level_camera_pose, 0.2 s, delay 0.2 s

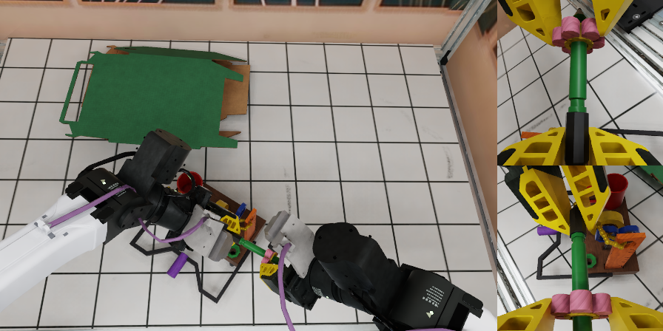R 71 652 160, -63 67 39, 55 3 83, 34. L 3 673 203, 80 57 -16, -43 36 -83, 14. Camera 859, 4 90 44, 100 -5 0
R518663290437567539555503583034 L501668301580557484457536417014

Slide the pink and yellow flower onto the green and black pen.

R511661293431561538554509584023 L504664298584550479456541420000
